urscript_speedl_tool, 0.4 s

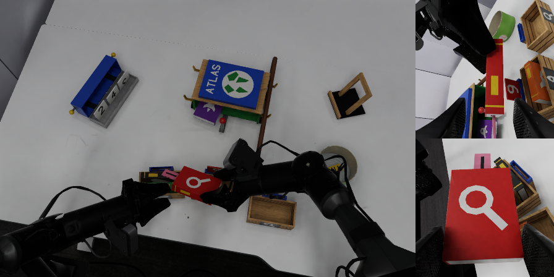R 12 774 212, -81 59 5, 38 45 81, 62. L -92 759 186, 87 29 39, -10 89 -44, 41. Camera 944, 0 92 38, 100 0 0

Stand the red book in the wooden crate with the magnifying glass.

speedl(in_tool([0.000, 0.000, 0.001, 0.00, 0.00, 0.00]), a=5) # right
rq_move(203) # right
speedl(in_tool([0.000, -0.001, 0.000, 0.00, 0.00, 0.00]), a=5) # left
rq_move(148) # left
